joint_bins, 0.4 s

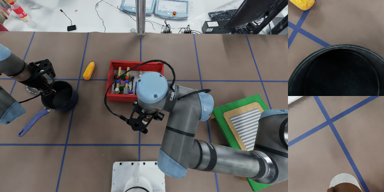R joints 23 -46 110 -112 105 -77, 331 -44 180, 1 0 -100, 49 87 0, 30. L joints -53 -97 -108 -97 -125 13, 467 450 138, 0 0 -100, -87 -49 0, 20. Camera 188 -20 788, 36 -1 -93, 0 -100 1

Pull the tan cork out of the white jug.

133 120 136 127 131 124 1 128 128 128 128 128 128 1
